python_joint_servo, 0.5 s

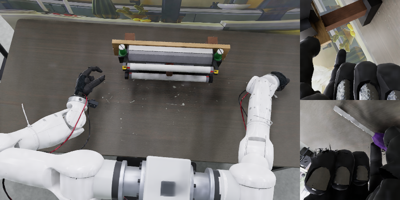R joints -63 -67 87 -50 -85 28 28, 544 -516 11, 25 11 -96, -42 91 0, 13, tips 12 -144 199, 9 -161 190, 2 -128 109, 15 -127 98, 24 -125 89. L joints 55 -13 -4 -108 -42 -18 48, 444 276 182, 53 -84 9, 79 45 -42, 34, tips -18 137 193, -9 175 188, -18 123 105, -6 123 92, 0 126 80. Camera -41 48 1253, 34 1 -94, 7 -100 1
right.servo_j([-1.105, -1.172, 1.515, -0.867, -1.482, 0.496, 0.487])
right.gripper.move(0.013)
right.move_thumb(0.012, -0.144, 0.199)
right.move_index(0.009, -0.161, 0.190)
right.move_middle(0.002, -0.128, 0.109)
right.move_ring(0.015, -0.127, 0.098)
right.move_little(0.024, -0.125, 0.089)
left.servo_j([0.968, -0.221, -0.063, -1.888, -0.732, -0.309, 0.836])
left.gripper.move(0.034)
left.move_thumb(-0.018, 0.137, 0.193)
left.move_index(-0.009, 0.175, 0.188)
left.move_middle(-0.018, 0.123, 0.105)
left.move_ring(-0.006, 0.123, 0.092)
left.move_little(0.000, 0.126, 0.080)

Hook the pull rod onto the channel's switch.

right.servo_j([-1.140, -1.134, 1.509, -1.019, -1.505, 0.501, 0.622])
right.gripper.move(0.000)
left.gripper.move(0.036)
left.move_thumb(-0.017, 0.137, 0.193)
left.move_index(-0.009, 0.174, 0.188)
left.move_ring(-0.006, 0.123, 0.093)
